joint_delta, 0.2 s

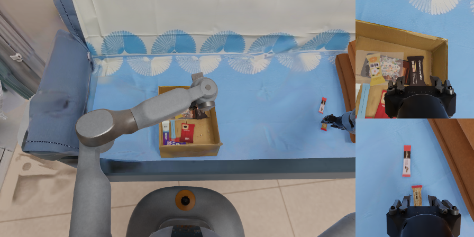R joints -142 -34 51 48 138 -36 -2, 540 -699 18, 31 -16 -94, -46 -89 0, 42. L joints 159 82 -114 -70 -159 12 -72, 598 -77 87, 29 -5 -95, 18 -98 11, 62. Camera 147 7 966, 41 2 -91, 1 -100 -2

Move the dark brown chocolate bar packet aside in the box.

R502503499502498502500501 L500500500500500500500501
